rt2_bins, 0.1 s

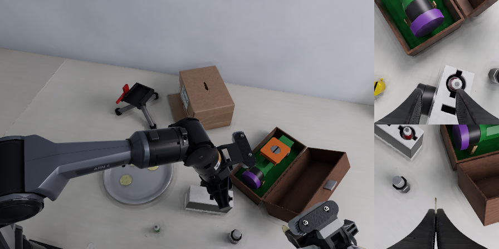R 176 -241 151, 41 39 -83, 70 -72 1, 1. L 267 -82 132, 19 -29 -94, -89 -45 -4, 33. Camera 1 -67 688, 58 15 -80, 25 -97 0

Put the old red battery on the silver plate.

0 128 128 128 128 128 128 255 127 127 128 130 128 129 173
